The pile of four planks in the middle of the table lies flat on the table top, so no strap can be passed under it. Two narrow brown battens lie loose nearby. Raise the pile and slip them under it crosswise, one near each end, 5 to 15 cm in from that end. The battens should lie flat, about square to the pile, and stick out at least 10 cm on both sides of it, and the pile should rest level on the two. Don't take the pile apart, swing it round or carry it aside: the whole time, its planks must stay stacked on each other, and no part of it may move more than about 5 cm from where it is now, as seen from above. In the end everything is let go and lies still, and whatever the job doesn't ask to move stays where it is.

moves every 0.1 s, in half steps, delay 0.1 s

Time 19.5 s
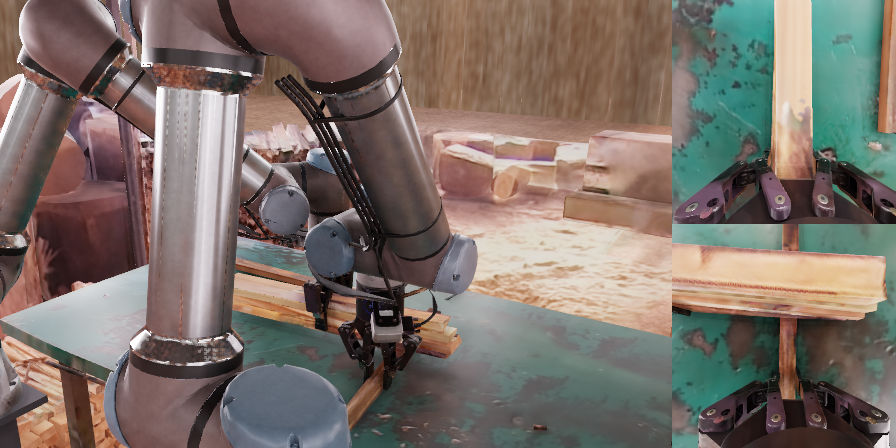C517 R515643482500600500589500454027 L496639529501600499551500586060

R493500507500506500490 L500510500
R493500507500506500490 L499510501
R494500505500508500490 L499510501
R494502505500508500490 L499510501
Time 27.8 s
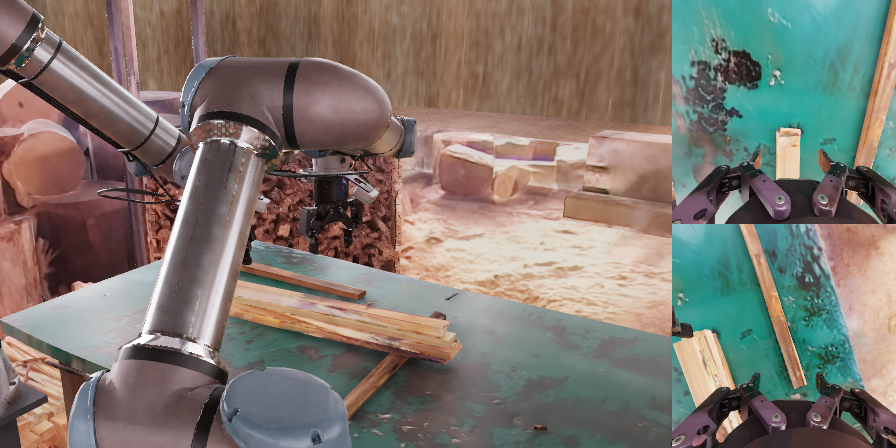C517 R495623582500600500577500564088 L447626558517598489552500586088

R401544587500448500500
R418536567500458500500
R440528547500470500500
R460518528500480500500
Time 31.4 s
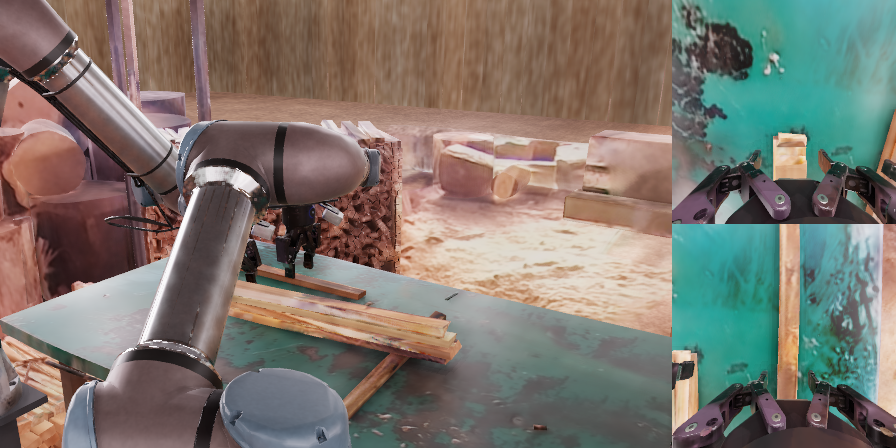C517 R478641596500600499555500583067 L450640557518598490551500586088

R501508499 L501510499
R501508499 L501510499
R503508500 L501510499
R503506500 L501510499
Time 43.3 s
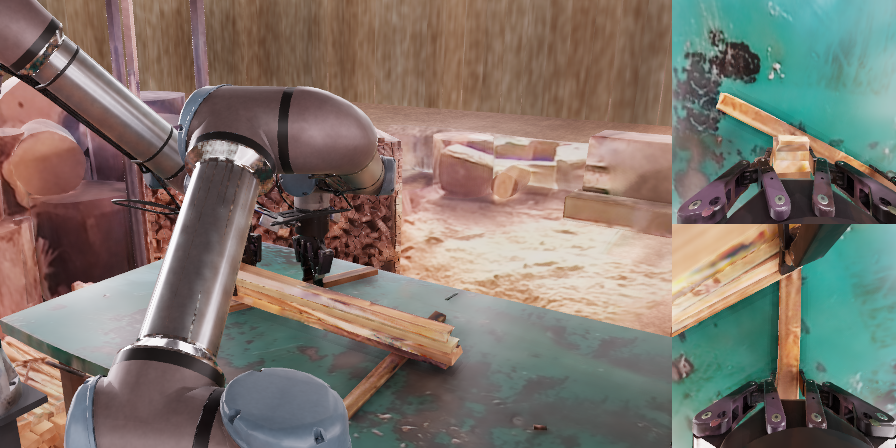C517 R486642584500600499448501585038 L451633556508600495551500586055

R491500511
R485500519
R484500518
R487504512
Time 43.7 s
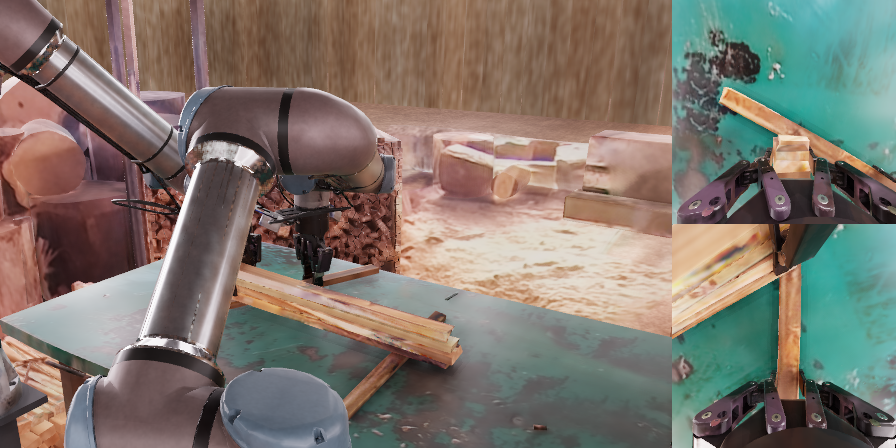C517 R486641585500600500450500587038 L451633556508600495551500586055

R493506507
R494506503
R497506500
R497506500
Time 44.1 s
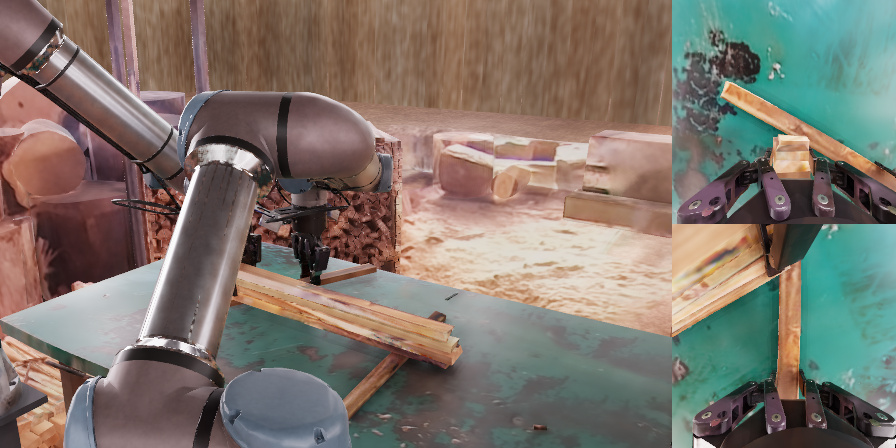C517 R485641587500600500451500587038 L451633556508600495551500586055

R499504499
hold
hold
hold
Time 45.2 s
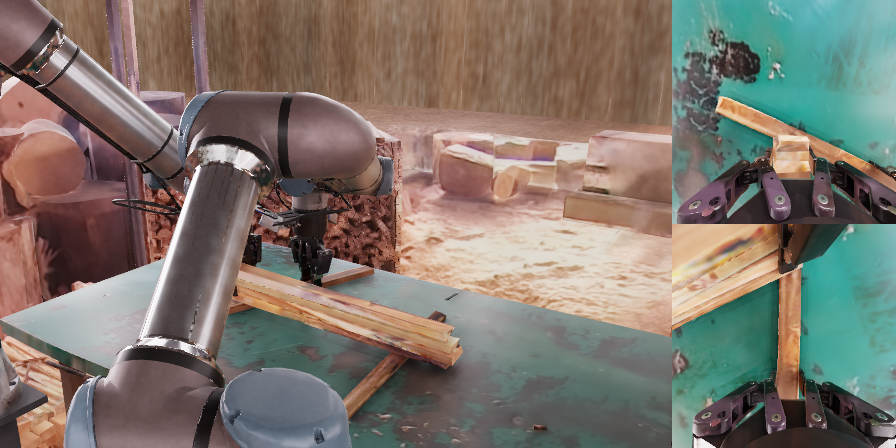C517 R485643585500600499442501582038 L451633556508600495551500586055

R517494492503470500490
R517494492500472500490
R516494494500474500490
R516494494500476500490
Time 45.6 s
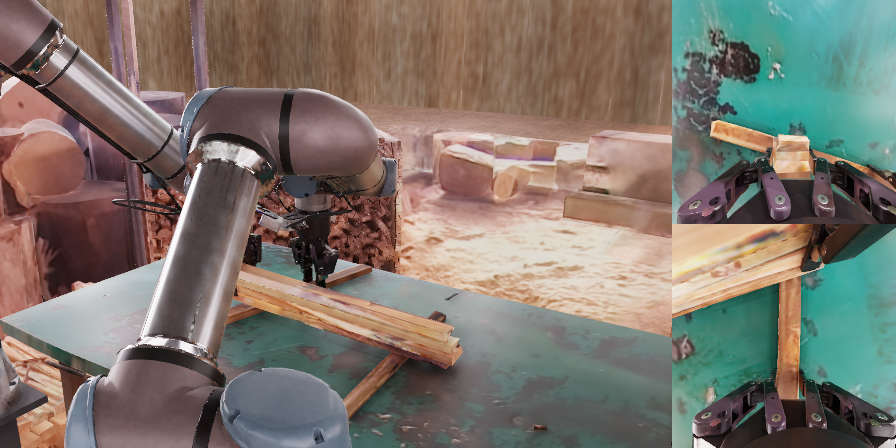C517 R487643584500600499433500574038 L451633556508600495551500586055

R513494494500478500490
R513494494500480500490
R512494495501482499490
R512494495501482499490
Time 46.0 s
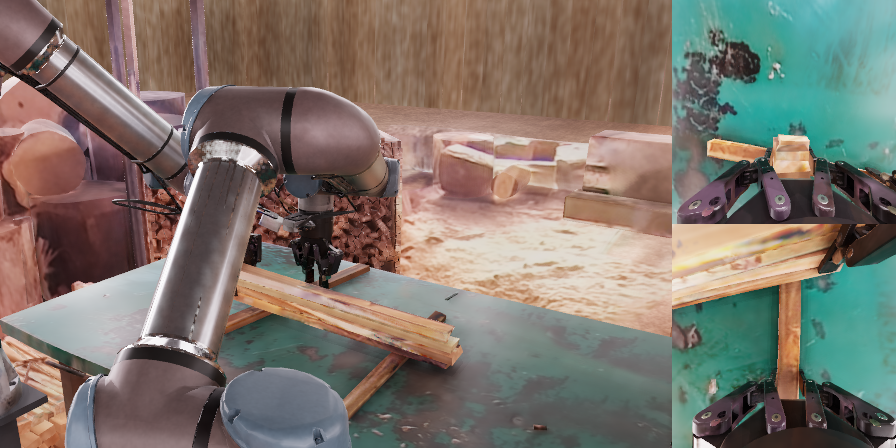C517 R488643583500600499426501567038 L451633556508600495551500586055

R512494495501484499490
R512494495501484499490
R510494496500488500490
R510494499500488500490
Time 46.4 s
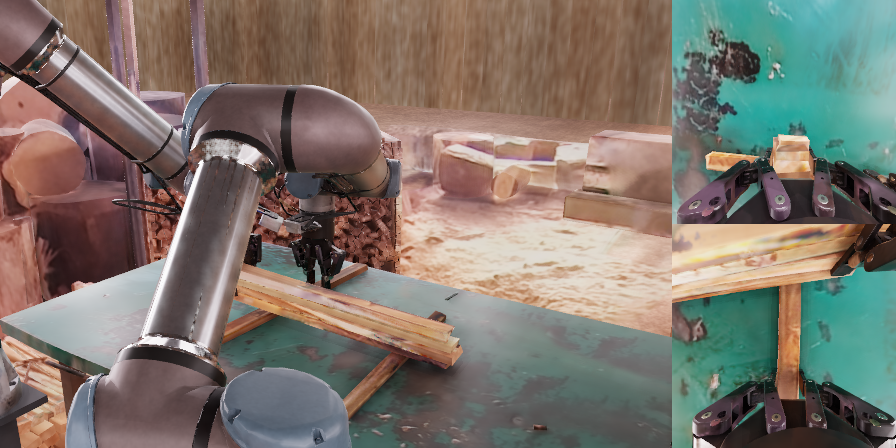C517 R489643583500600499421501562038 L451633556508600495551500586055

R510494499500488500490
R509494498500488500490
R509494498501486501490
R510492496503486500490
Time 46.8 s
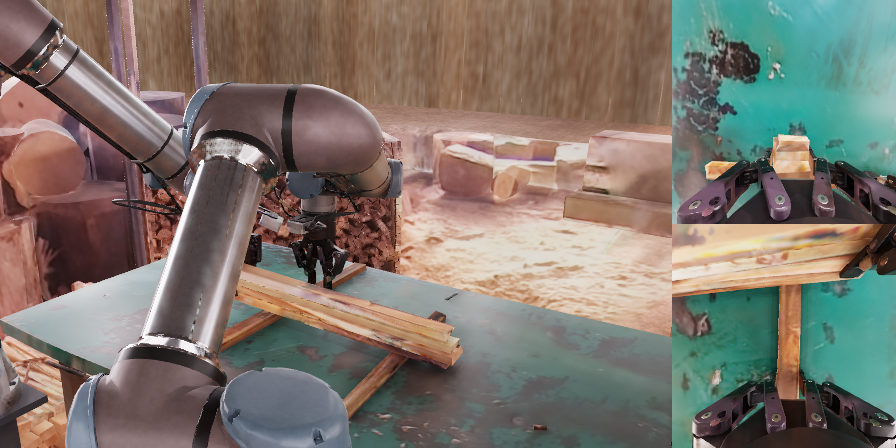C517 R490643582500600499418501558038 L451633556508600495551500586055

R510494496503486500490
R510492496501486499490
R509494498500490500490
R507494499500494500490
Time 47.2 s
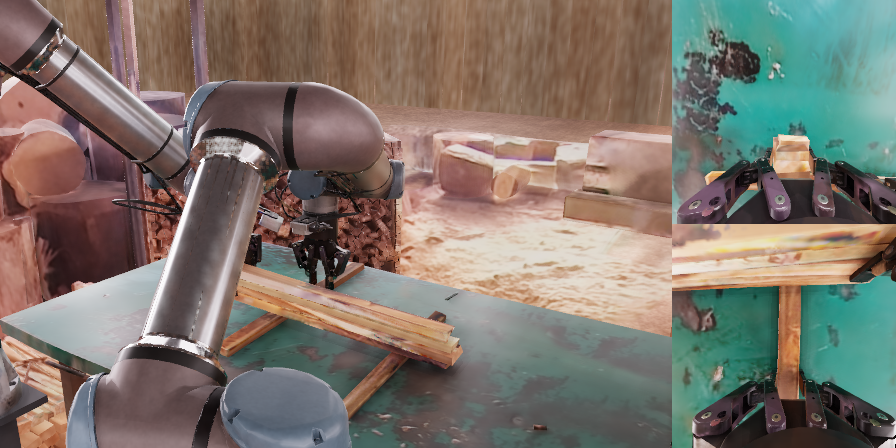C517 R491643582500600499415500553038 L451633556508600495551500586055

R506494500
R504494502
R504492502
R503492503
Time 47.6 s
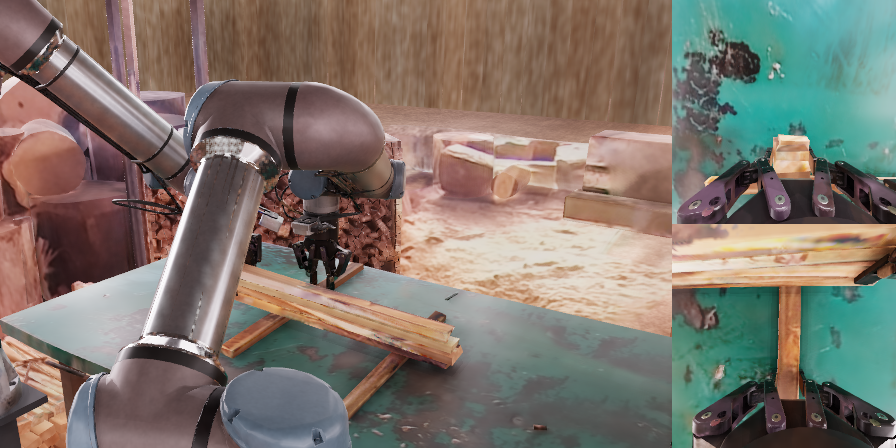C517 R491643581500600499414500551038 L451633556508600495551500586055

R503494503
R501494501
hold
hold
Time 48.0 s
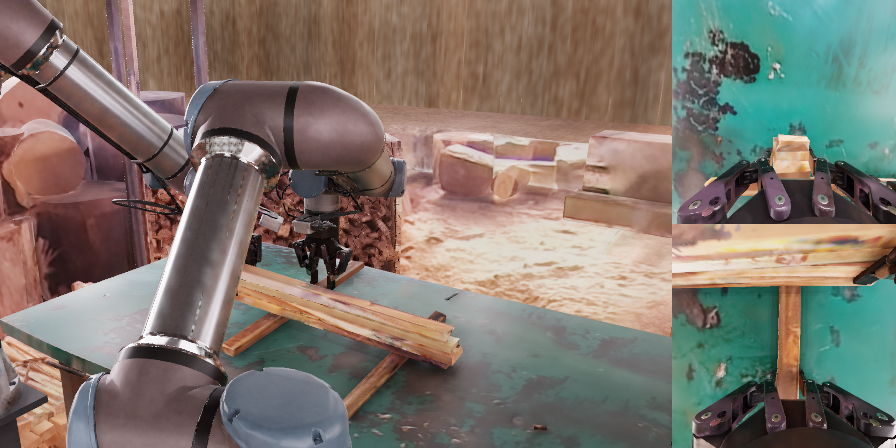C517 R491642582500600499414500551038 L451633556508600495551500586055

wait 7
L500506500
L500510500497500497490
L499514501
L499518501497500494490
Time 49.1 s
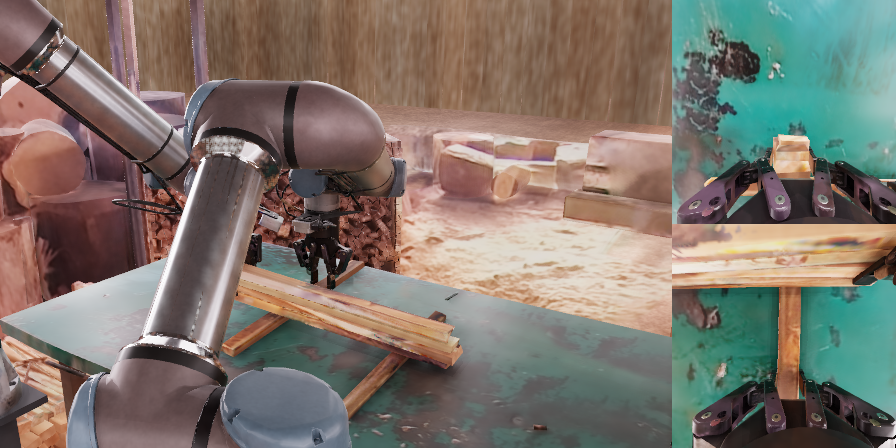C517 R492642581500600499414500551038 L451634556509599495551500586055

L499518501
L499516501
L499516501497500497490
L497514500
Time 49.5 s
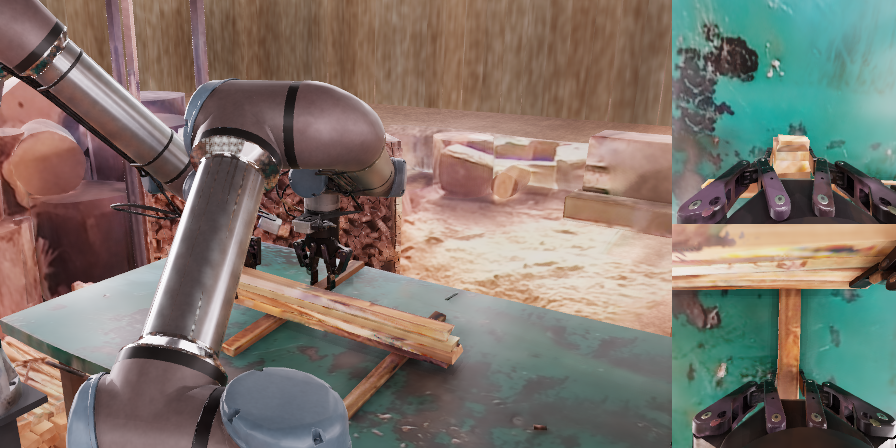C517 R492642581500600499414500551038 L451635557511599494551500586055

L497514500497500497490
L497512500
L497512500
L497512500497500497490
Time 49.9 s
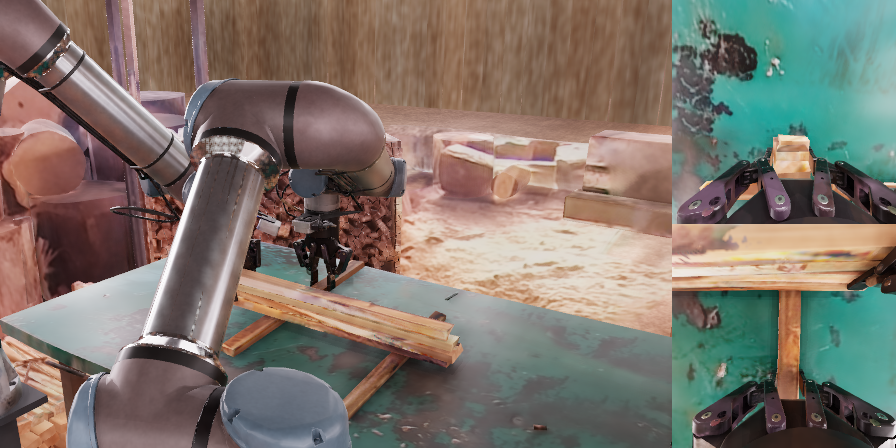C517 R492642581500600499414500551038 L451637557512599493551500586055

L497512500
L497512500
L499512501497500497490
L500512500
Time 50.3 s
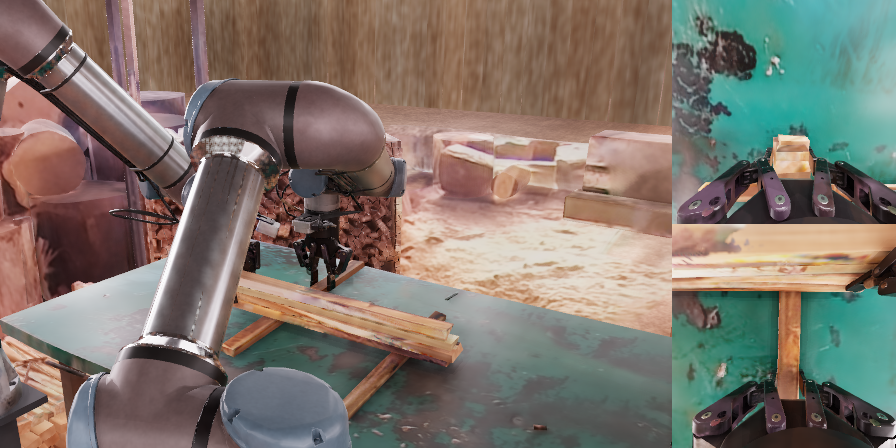C517 R492642581500600499414500551038 L451638557513599492551500586055

L500512500
L499510499499500496490
L499510499
L499508499
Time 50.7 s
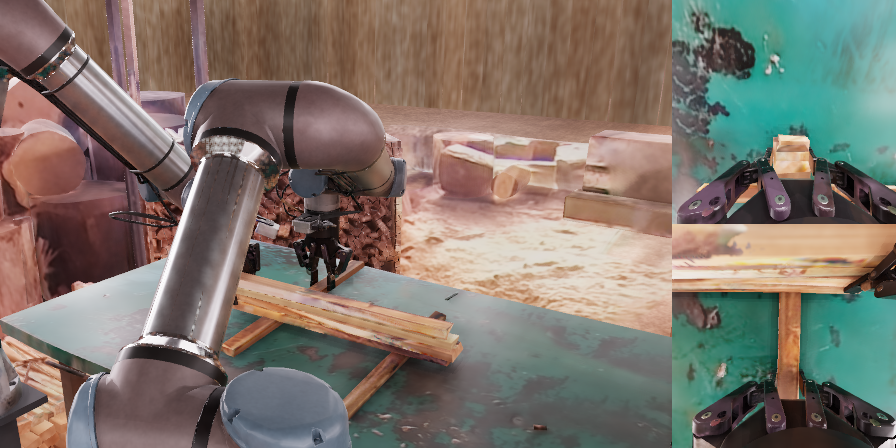C517 R491642581500600499414500551038 L451639557514599492551500586055

L497506500
L497506500
L497504500
L499504499
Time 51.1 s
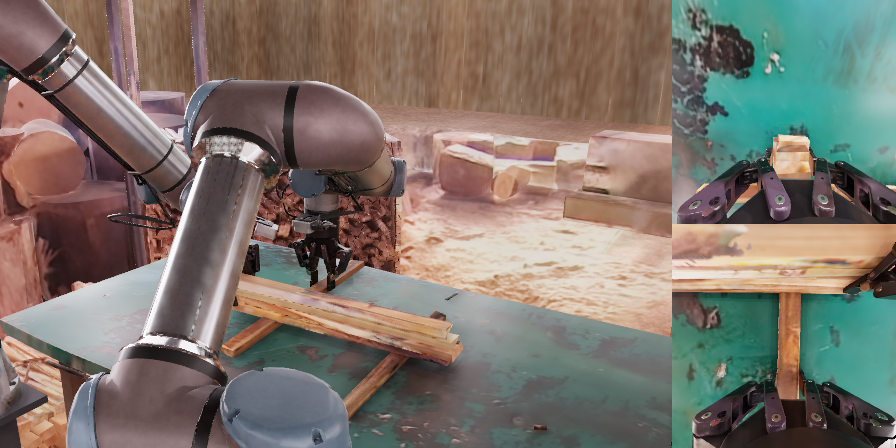C517 R491642581500600499414500551038 L451639557515598492551499586055

hold
hold
hold
R501500501500500500530 L500500500499502501533
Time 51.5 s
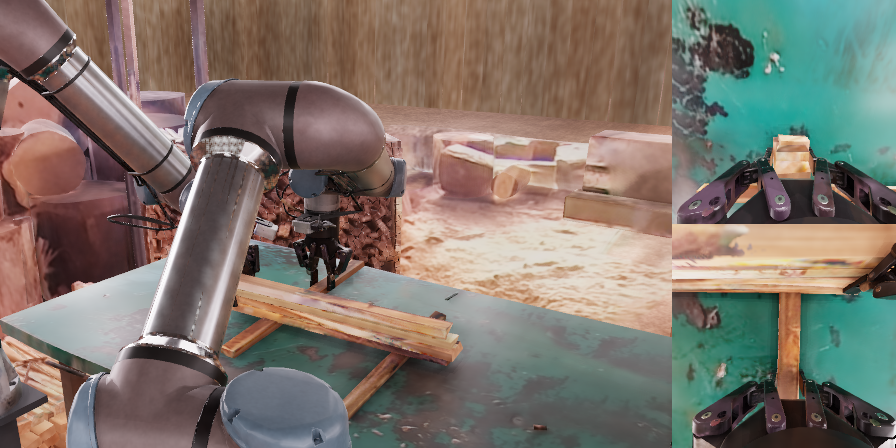C517 R491642581500600499414500551038 L450639557516598492551499586055

R501498501500500500530 L500500500499502501533
R501496501500500500530 L499498501499500501533
R501492501501500499530 L499494501500500500533
R501482501501500499530 L500480503500500500526
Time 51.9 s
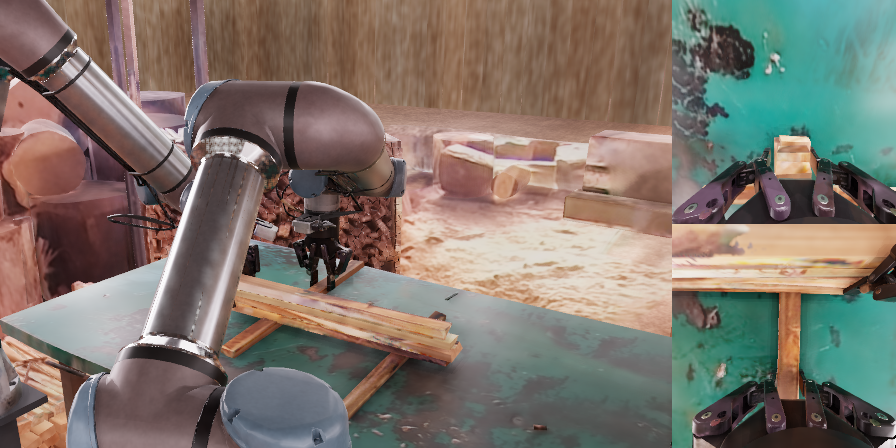C517 R491642582500600499414500551045 L450640556515598491551500586070

R501472499500500500515 L498468504501500499510
R500460500 L498456507
R500454500 L498452507
R500450500500500500521 L497450508
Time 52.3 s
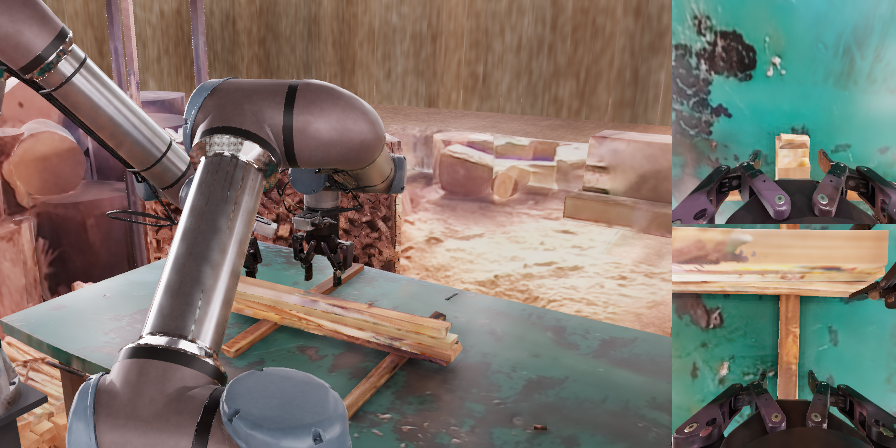C517 R492640582500600499414500551067 L449637556514599491551501586088

R500448500500500500521 L495448507
R500448500500500500521 L495446507
R500448500500500500521 L495448507
R500448500500500500514 L495446507
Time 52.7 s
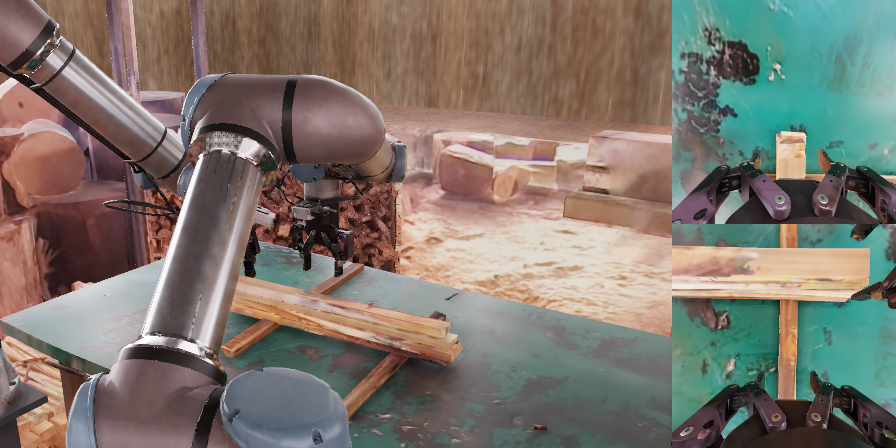C517 R492634582500600499414500551081 L449632557514599491551500586088

R500448500 L495446507
R500448500 L497446508
R500448500 L497448508
R500448500 L497448508
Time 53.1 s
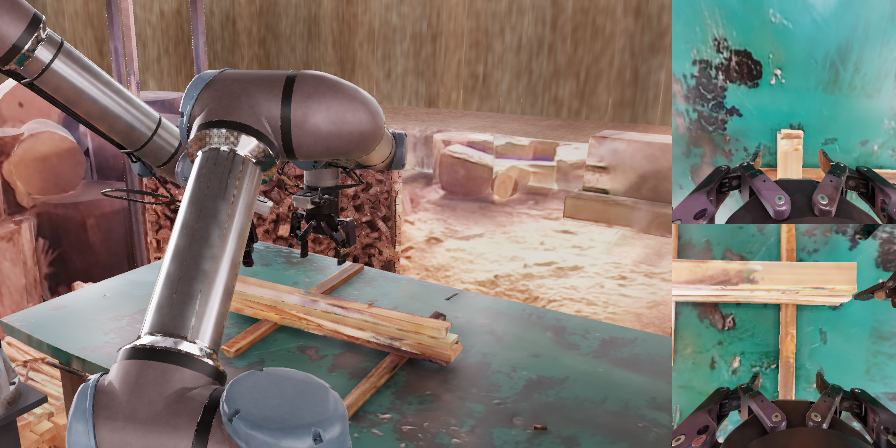C517 R492629582500600499414500551088 L448626558514599491551500586088

R500448500 L495446507
R500446500 L495446507
R500448500 L495446507
R499460499 L497458506
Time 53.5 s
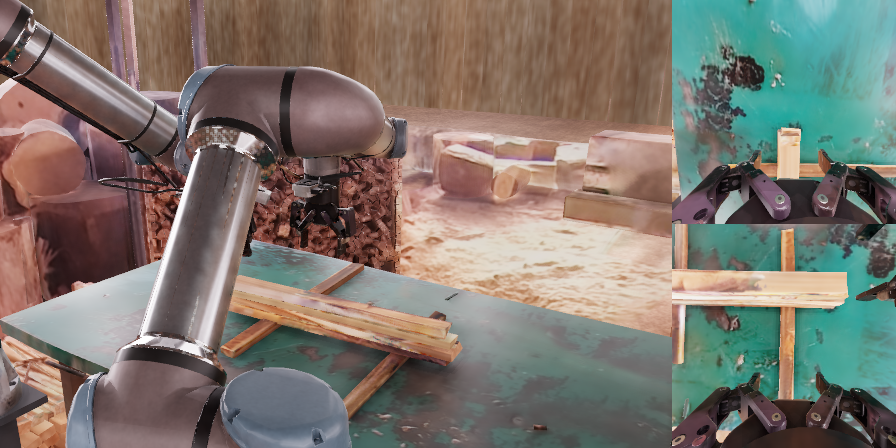C517 R492623582500600499414501551088 L447621558514599491551500586088

R499472499 L501470504
R499482499 L503480503
R500490500 L503488503
R500492500 L503490503
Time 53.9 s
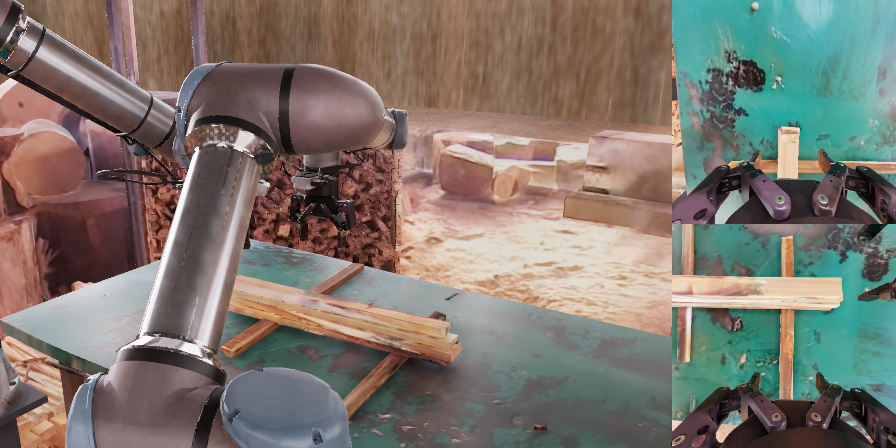C517 R492619582500600499414501551088 L446617558514599491551500586088

R500494500 L503492503
L503494503
L501496501
hold
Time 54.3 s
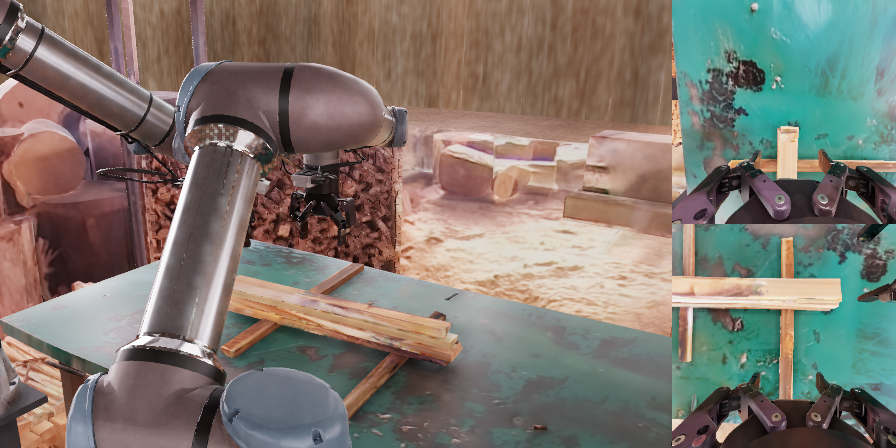C517 R492618582500600499414500551088 L447617559515598491551500586088

hold
hold
hold
hold
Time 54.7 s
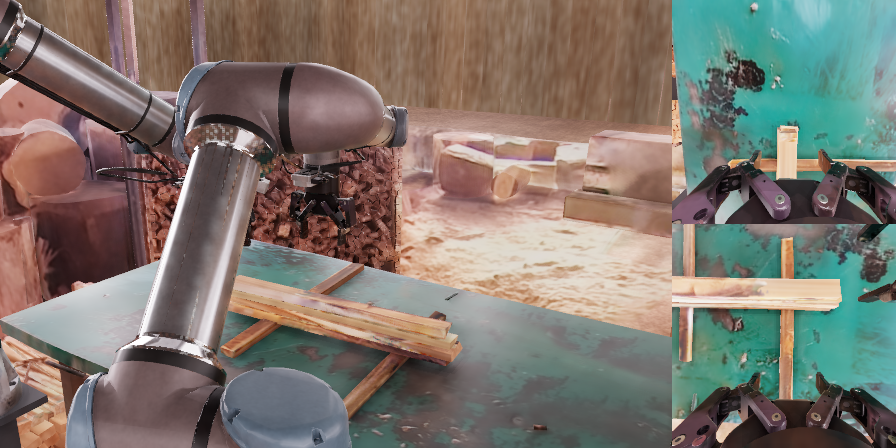C517 R492618582500600499414500551088 L447616559515598491551500586088

hold
hold
hold
hold
